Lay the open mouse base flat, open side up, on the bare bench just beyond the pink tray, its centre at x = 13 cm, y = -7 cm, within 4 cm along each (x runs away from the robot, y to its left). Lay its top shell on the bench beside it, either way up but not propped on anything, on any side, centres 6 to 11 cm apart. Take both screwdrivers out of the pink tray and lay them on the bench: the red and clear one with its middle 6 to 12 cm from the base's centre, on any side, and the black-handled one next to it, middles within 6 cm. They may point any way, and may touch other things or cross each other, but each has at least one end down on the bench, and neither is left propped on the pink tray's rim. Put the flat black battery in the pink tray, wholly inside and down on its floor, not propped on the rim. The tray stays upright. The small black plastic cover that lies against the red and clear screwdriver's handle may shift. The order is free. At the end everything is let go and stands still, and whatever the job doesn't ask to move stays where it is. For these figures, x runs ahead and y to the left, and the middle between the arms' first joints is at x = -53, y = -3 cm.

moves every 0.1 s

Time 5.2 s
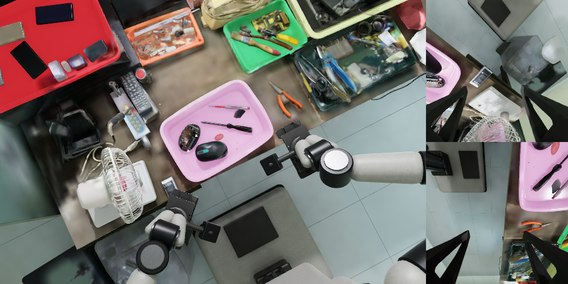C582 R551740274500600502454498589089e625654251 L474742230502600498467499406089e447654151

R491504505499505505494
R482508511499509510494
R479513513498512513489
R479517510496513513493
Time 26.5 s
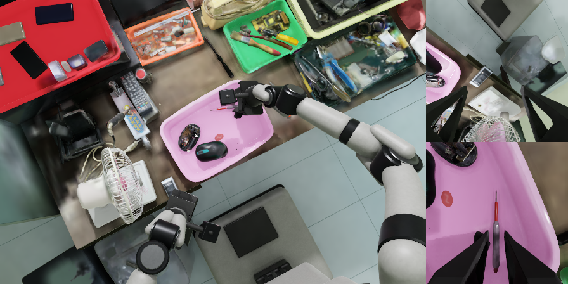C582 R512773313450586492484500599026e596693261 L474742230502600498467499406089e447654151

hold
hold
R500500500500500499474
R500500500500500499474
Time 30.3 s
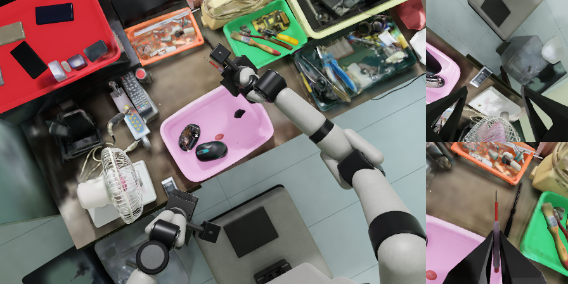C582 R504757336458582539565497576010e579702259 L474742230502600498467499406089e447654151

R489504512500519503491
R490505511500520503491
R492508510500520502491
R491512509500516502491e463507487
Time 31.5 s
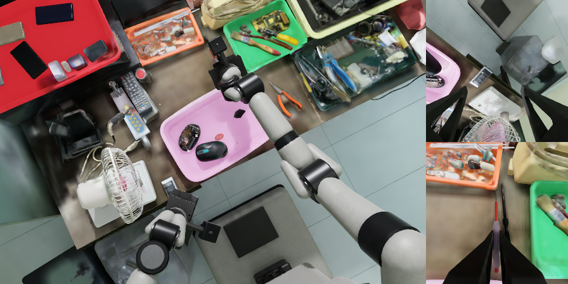C582 R500767345470579553587500549010e558705253 L474742230502600498467499406089e447654151

R497511495
R501510498
R501509499
R500509499
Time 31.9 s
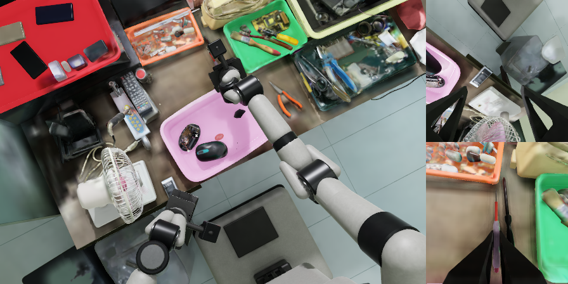C582 R500770344470580553587500549010e557704253 L474742230502600498467499406089e447654151

R498506499e491501496
R498502500e491501495
R496501499
R497505496499500500514
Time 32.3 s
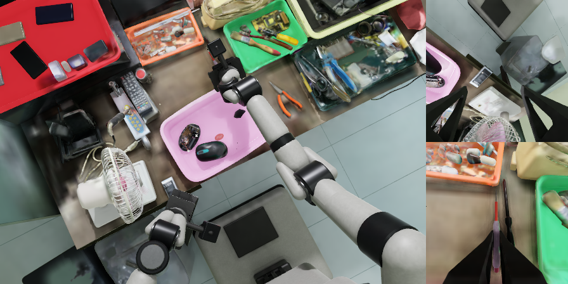C582 R500770345470579553587500549010e555704252 L474742230502600498467499406089e447654151

R500505497499500499510
R500504498499500499508
R500502499
hold
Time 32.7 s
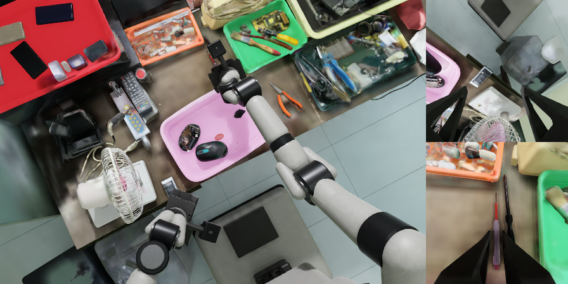C582 R500772344471580552587500549019e555704252 L474742230502600498467499406089e447654151

hold
hold
hold
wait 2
R502488497
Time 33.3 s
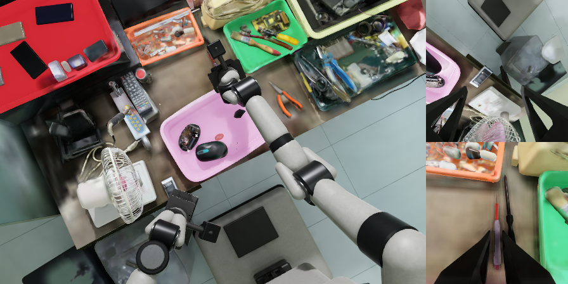C582 R500771344471580552587500549019e555705252 L474742230502600498467499406089e447654151

R503476494
R504471490500494500505
R509474488499489498505
R510485480498484496510
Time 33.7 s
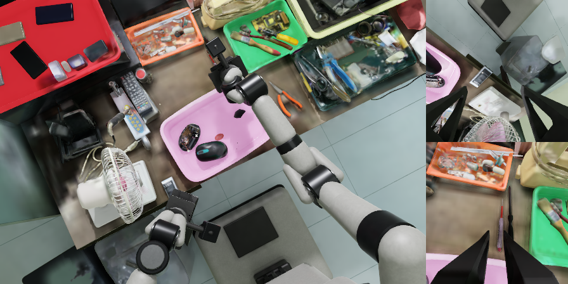C582 R500758340465580549581499559024e562710250 L474742230502600498467499406089e447654151

R508489476499482496507e532509502
R504498469498481496511e533509500
R505503466498481495508
R505506464498481495511
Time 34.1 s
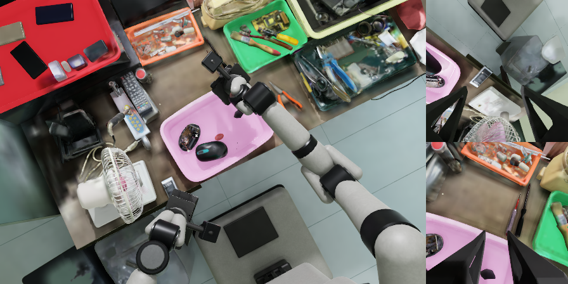C582 R499755327457582537562497579037e574713251 L474742230502600498467499406089e447654151

R505504464498481496508
R504504464498481496511
R503503464498481495508
R502500465499481496511
